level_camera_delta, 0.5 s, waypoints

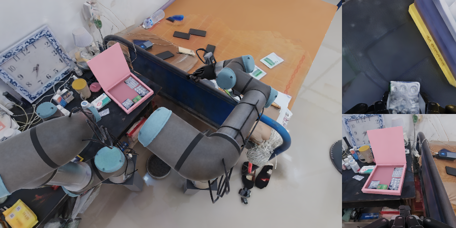R 108 776 629, -70 65 30, 52 18 83, 1. L -529 1029 395, 0 100 0, -88 -1 -47, 51. Camera 1042, 1 88 47, 100 -2 0

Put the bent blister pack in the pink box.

R501500499500501500499 L520450520500500500460
